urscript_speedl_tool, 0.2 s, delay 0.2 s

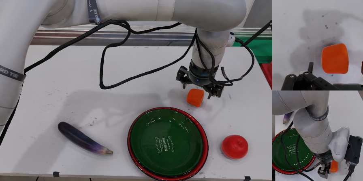R 202 560 449, 13 97 22, 86 0 -52, 85. Camera 627, -1 77 63, 100 1 0

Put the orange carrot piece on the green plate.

speedl(in_tool([-0.001, 0.001, 0.069, 0.00, 0.00, 0.00]), a=5)
rq_move(6)
